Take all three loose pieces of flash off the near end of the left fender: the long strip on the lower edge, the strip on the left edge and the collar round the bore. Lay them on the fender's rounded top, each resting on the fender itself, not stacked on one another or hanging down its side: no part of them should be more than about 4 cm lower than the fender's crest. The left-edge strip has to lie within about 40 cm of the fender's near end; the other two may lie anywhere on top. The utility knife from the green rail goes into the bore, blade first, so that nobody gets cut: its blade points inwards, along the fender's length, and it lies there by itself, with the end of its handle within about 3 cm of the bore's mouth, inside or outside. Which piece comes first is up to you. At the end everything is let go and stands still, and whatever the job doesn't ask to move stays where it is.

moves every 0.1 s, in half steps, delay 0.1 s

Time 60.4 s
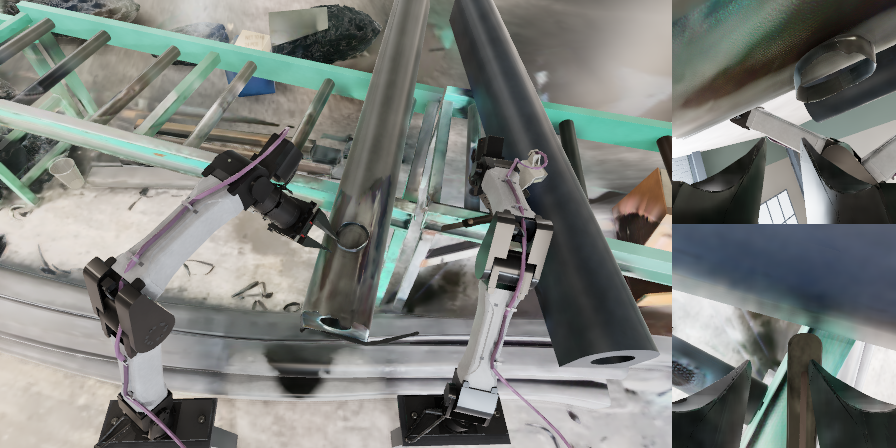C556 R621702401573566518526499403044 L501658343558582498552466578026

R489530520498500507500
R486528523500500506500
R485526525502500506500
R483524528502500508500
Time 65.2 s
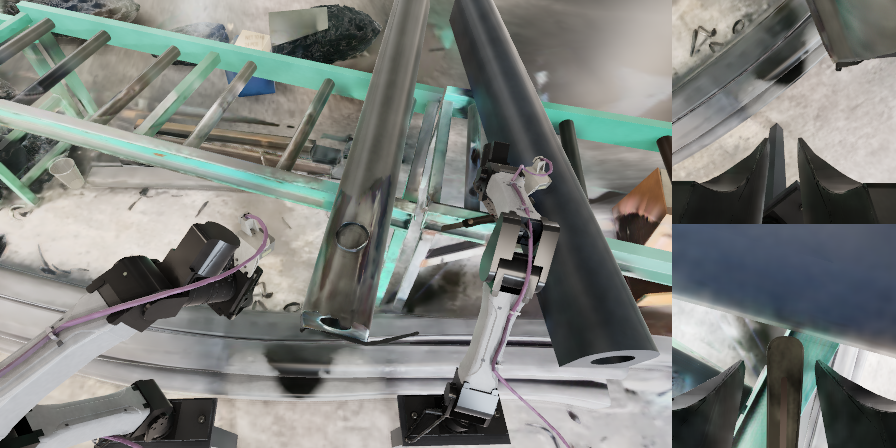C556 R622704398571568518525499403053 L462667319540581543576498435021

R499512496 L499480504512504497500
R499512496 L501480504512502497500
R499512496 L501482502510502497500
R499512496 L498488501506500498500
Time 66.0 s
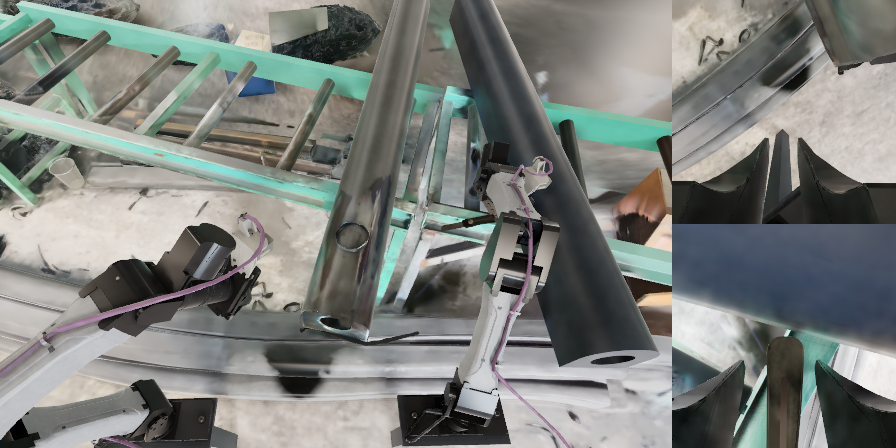C556 R622704398571568518525499403053 L461664320541578547575500434021

R499512496 L502496501
R499512496
R499512496
R499512496
R499512496
R499512496
R499512496
R499512496
R499512496
R499512496
R499512496
R499512496498500501460
R499512496498500501460
R495512497499498502463
R494512500499498504475
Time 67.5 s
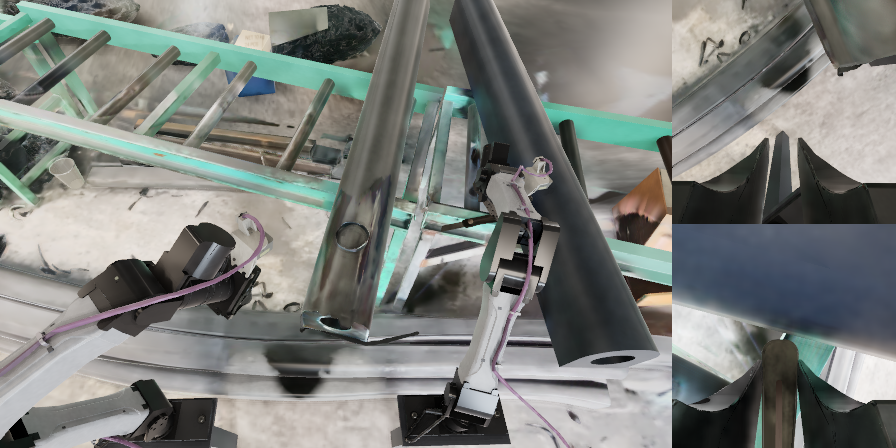C556 R623704397572567517525498403026 L462664320541578547575500434021

R494512500499498504475
R492512502499498504475
R492512500
R494512500
R492502500
R491494498
R486474494497494505490
R480456489498492507490
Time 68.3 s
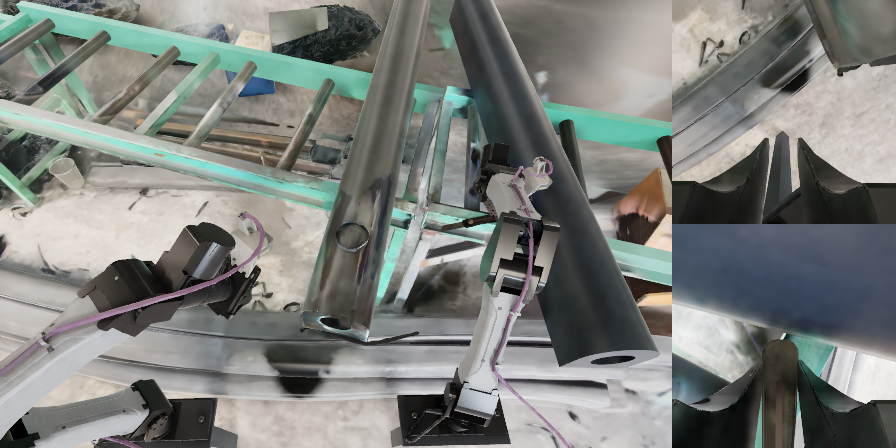C556 R623704397572567517525498403026 L462664320541578547575500434021

R462440484498478507490
R445424477498464509490
R435412471498452507490
R431404479504446505490
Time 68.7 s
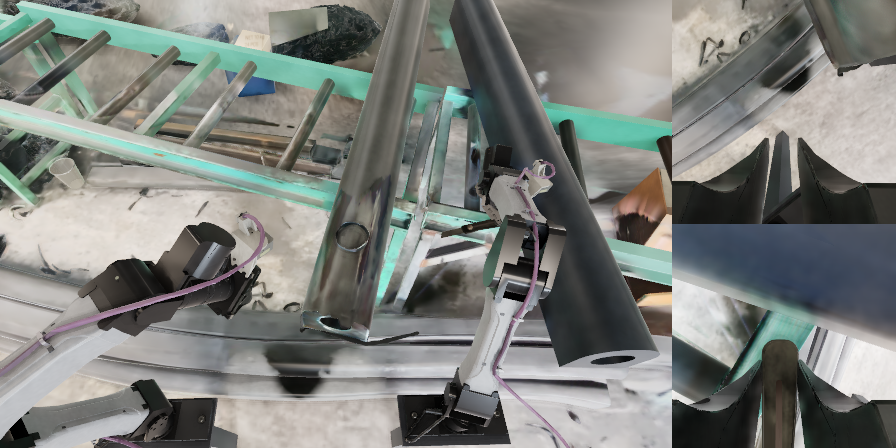C556 R618701390565573521535495407026 L462664320541578547575500434021

R425406480506442505490
R422414477505440503490
R424422475503440503490
R425426472503438503490
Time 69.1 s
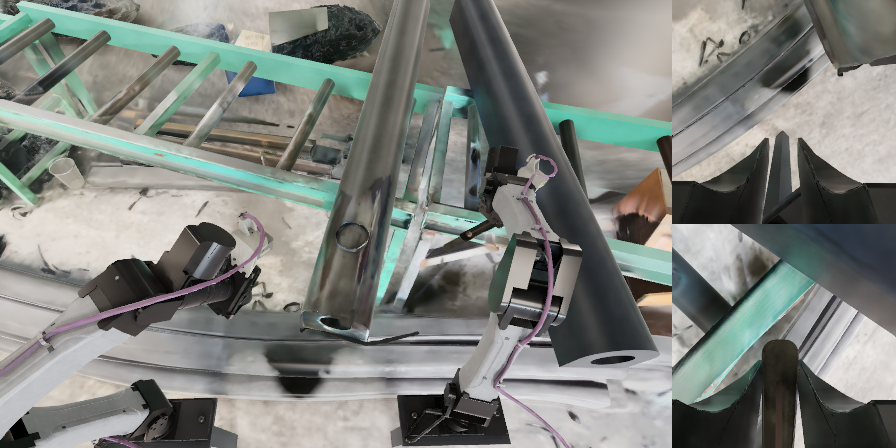C556 R607692384553576537559498419026 L462664320541578547575500434021

R430430475507442502490
R436436479509448502490
R443442484508454500490
R459454495508466500490
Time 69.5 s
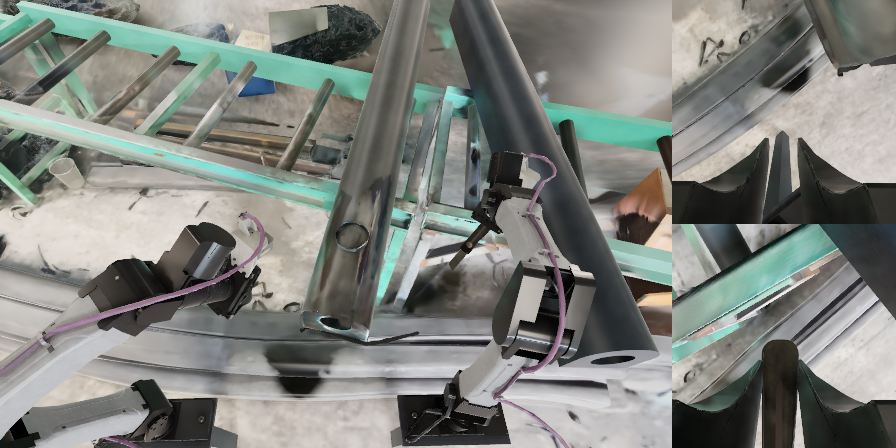C556 R599687378540578548577500436026 L462664320541578547575500434021

R466458498508472498490
R468460497508476498490
R469458495510476497490
R470454498510478499490
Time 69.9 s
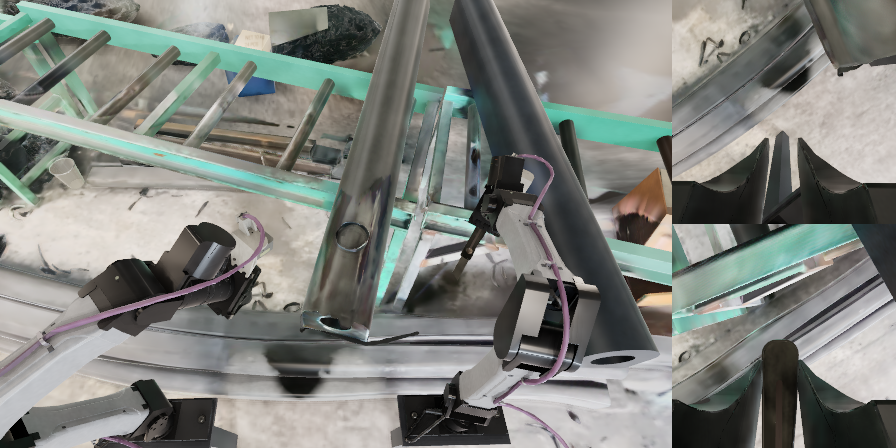C556 R595686375533579552583501445026 L462664320541578547575500434021

R473454500510480499490
R475458499510482499490
R474462495510482497490
R474462495510482497490
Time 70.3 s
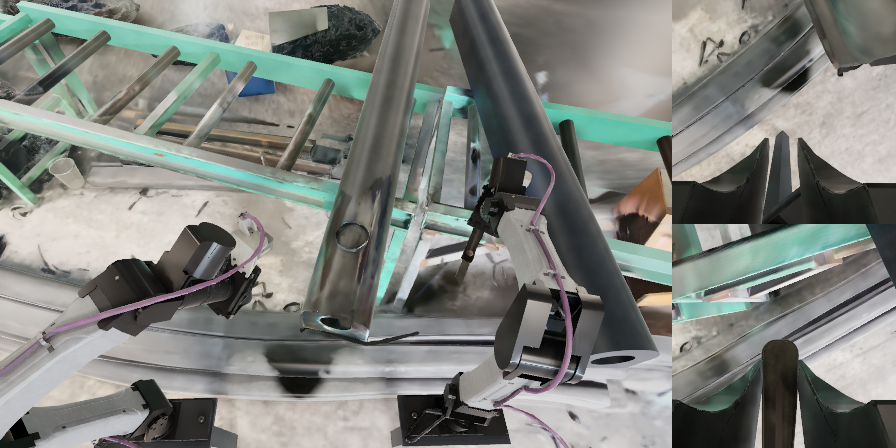C556 R593684374529578555587502451026 L462664320541578547575500434021

R480462502510486497490
R485462506510490497490
R488466508510492497490
R488466508510494497490
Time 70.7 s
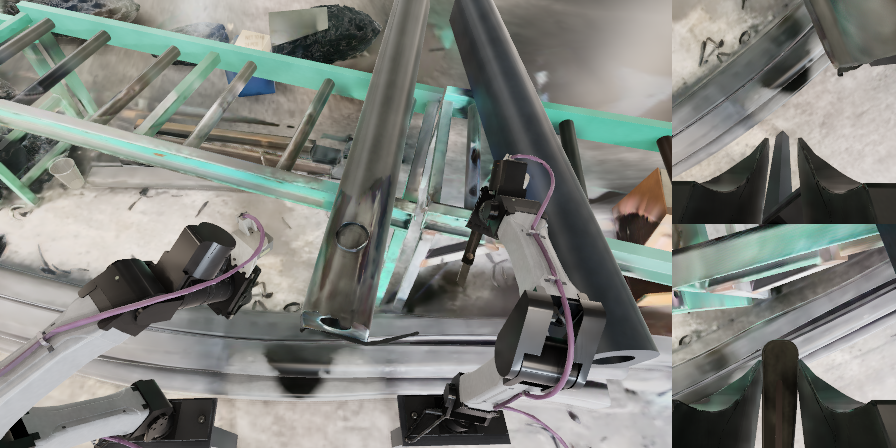C556 R592683373527578556589503454026 L462664320541578547575500434021

R490466507510494497490
R490466507510494497490
R492468509508496498490
R496478507506498498490
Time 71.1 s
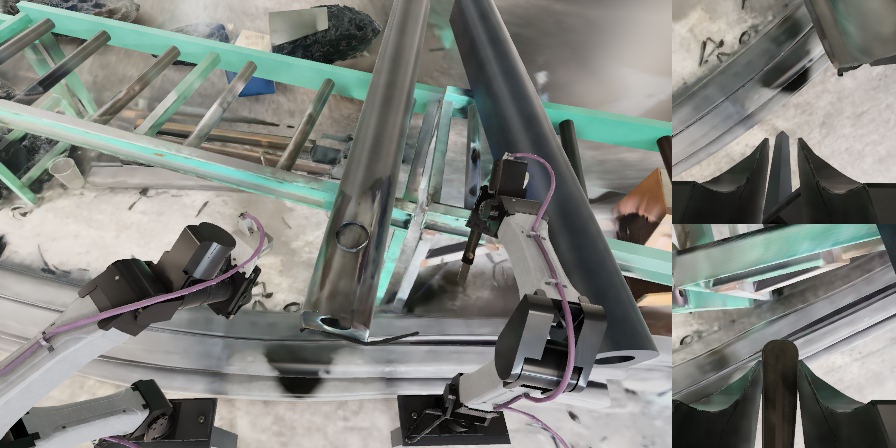C556 R590681373526577558590503456026 L462664320541578547575500434021

R498484509
R500486508
R500486508
R502488506
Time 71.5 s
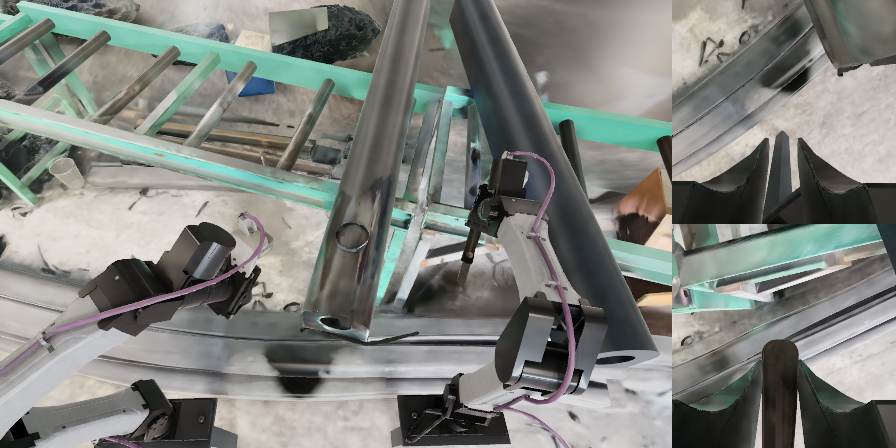C556 R590680373526576559590503456026 L462664320541578547575500434021

R501492504
hold
hold
hold
